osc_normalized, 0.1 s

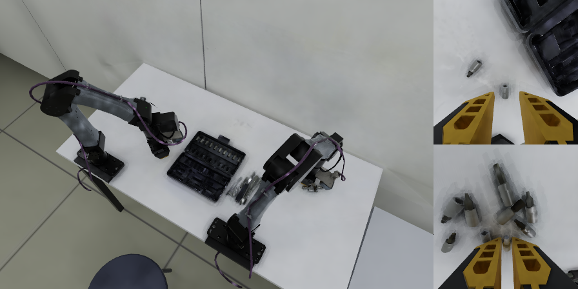R 339 -422 13, -5 2 -100, -100 -2 5, 11. L 151 108 41, 7 -9 -99, -59 -81 3, 33. Camera -239 -376 1035, 45 27 -85, 51 -86 0

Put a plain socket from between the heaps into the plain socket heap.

[0.000, 0.000, 0.000, -0.004, 0.001, 0.000, 0.87, -0.005, 0.008, -0.023, 0.022, 0.018, -0.002, 0.29]
